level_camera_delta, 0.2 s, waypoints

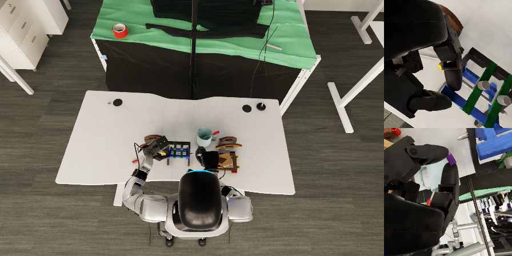R 57 1047 443, -36 74 57, -15 -65 74, 8, tips 5 76 128, 3 92 123, -44 44 62. L -97 1032 431, 65 72 -24, 0 -32 -95, 12, tips 18 -71 128, 17 -87 130, -33 -36 59. Camera 1129, 2 87 50, 100 -2 0

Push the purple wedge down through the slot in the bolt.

R488500496498501510492i500500500 L500500500500500500488i500499500
